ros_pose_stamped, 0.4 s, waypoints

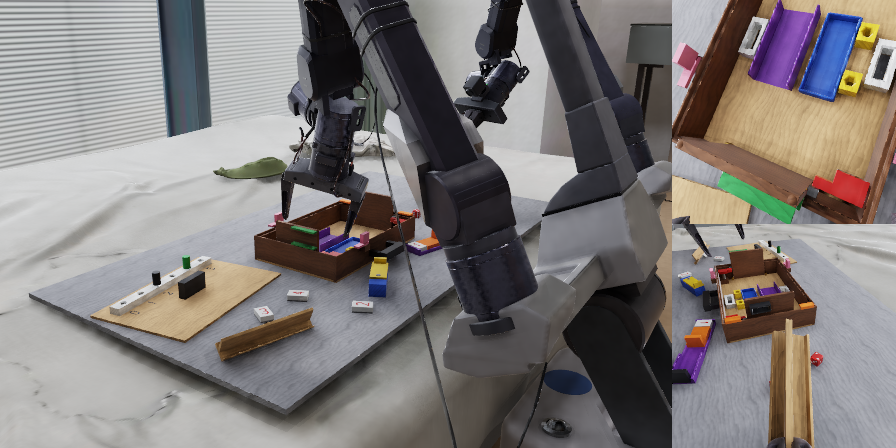R 302 -338 169, 24 70 -67, 94 -33 0, 3. L 312 159 116, 30 -15 -94, -90 -37 -23, 94. Camera -256 941 436, 54 -78 -32, -82 -57 0
right_pose: {position: {x: 0.3017, y: -0.3382, z: 0.1687}, orientation: {x: -0.746, y: -0.528, z: -0.330, w: 0.235}}
right_gripper: {position: 0.0029}
left_pose: {position: {x: 0.3125, y: 0.1590, z: 0.1158}, orientation: {x: -0.809, y: 0.563, z: -0.166, w: 0.026}}
left_gripper: {position: 0.0939}

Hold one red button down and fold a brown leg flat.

right_pose: {position: {x: 0.3019, y: -0.3381, z: 0.1686}, orientation: {x: -0.747, y: -0.528, z: -0.330, w: 0.235}}
right_gripper: {position: 0.0000}
left_pose: {position: {x: 0.3306, y: 0.1552, z: 0.1157}, orientation: {x: -0.797, y: 0.583, z: -0.157, w: 0.029}}
left_gripper: {position: 0.0946}
